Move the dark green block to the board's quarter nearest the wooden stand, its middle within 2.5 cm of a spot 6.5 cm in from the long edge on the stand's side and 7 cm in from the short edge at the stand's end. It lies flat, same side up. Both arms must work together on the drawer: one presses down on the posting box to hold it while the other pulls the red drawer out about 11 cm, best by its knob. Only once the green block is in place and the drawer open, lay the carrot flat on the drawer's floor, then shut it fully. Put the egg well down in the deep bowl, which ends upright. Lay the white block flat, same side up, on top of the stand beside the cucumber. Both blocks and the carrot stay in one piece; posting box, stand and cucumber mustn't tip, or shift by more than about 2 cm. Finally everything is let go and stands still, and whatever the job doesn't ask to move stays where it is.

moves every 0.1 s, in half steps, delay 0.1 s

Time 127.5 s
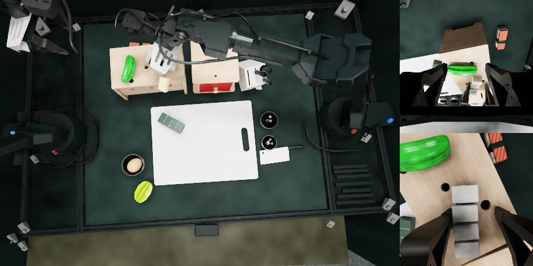C582 R469650328460591514533500594055 L418625325538592494514500599055

R495498488
R501478490
R508458495
R518440495
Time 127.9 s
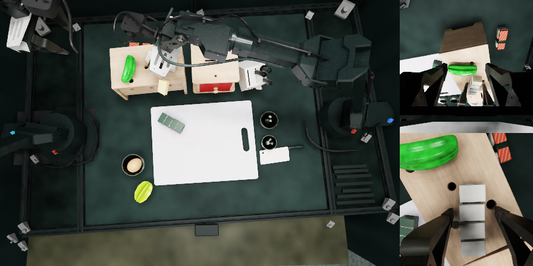C582 R469649326460591514532500595055 L418625325538592494514500599055

R525428492
R535418491
R541420487
R543428487
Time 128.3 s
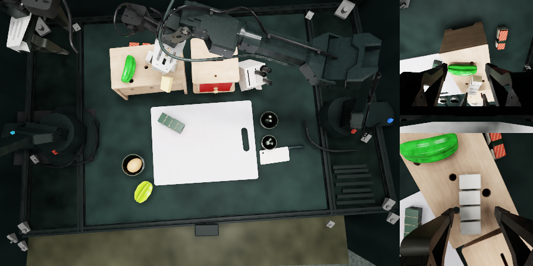C582 R473640325460591514532500595055 L418625325538592494514500599055

R543444487
R531460490
R519478493
R510490497
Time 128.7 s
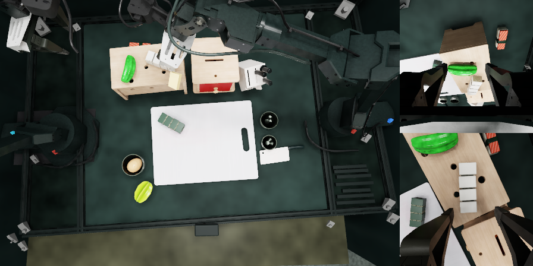C582 R478632323459590514532500595055 L418625325538592494514500599055

R506492496
R506490498
R506492498
R506490498
R504496498
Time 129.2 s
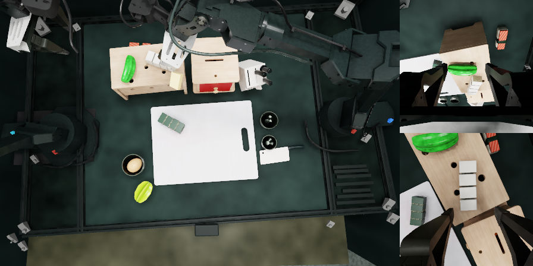C582 R479632323459590514532500595055 L418625325538592494514500599055

R502498500
hold
hold
hold
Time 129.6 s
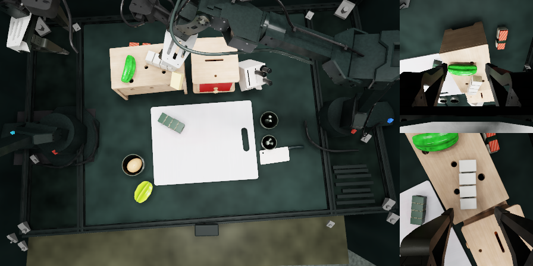C582 R479631323459590514532500595055 L418625325538592494514500599055

hold
hold
hold
hold
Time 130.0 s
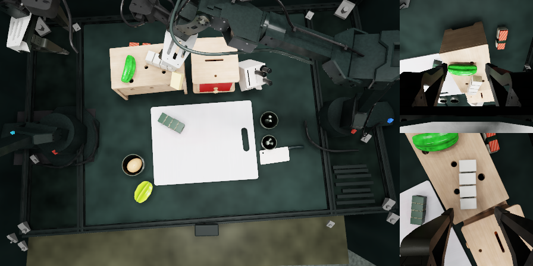C582 R479631323459590514532500595055 L418625325538592494514500599055

hold
hold
hold
hold
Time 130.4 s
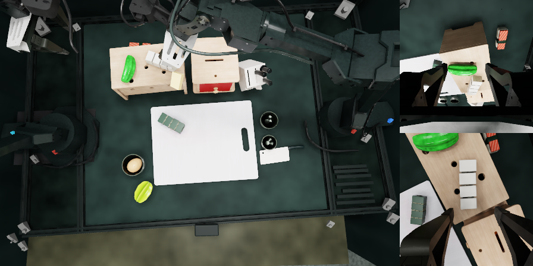C582 R479631323459590514532500595055 L418625325538592494514500599055

hold
hold
hold
hold
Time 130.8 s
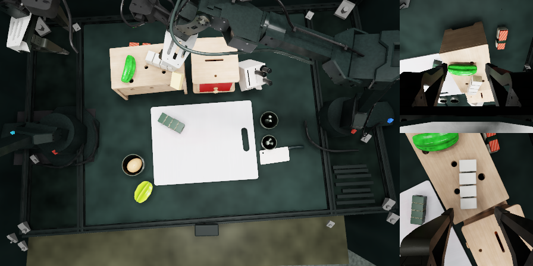C582 R479631323459590514532500595055 L418625325538592494514500599055

done
